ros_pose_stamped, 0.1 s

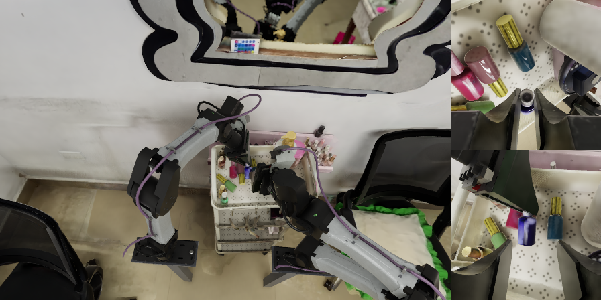R 221 -61 286, 85 36 -38, 30 -93 -21, 50. L 283 -24 249, 9 -57 -81, -14 -82 56, 15. Camera -158 41 1016, 53 1 -85, 6 -100 2
right_pose: {position: {x: 0.2211, y: -0.0606, z: 0.2865}, orientation: {x: -0.828, y: -0.070, z: -0.529, w: 0.174}}
right_gripper: {position: 0.0495}
left_pose: {position: {x: 0.2826, y: -0.0245, z: 0.2492}, orientation: {x: 0.951, y: -0.052, z: 0.065, w: 0.298}}
left_gripper: {position: 0.0145}

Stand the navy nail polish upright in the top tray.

right_pose: {position: {x: 0.2060, y: -0.0456, z: 0.2751}, orientation: {x: -0.826, y: -0.075, z: -0.543, w: 0.129}}
right_gripper: {position: 0.0500}
left_pose: {position: {x: 0.2863, y: -0.0318, z: 0.2483}, orientation: {x: 0.920, y: -0.151, z: 0.122, w: 0.340}}
left_gripper: {position: 0.0000}
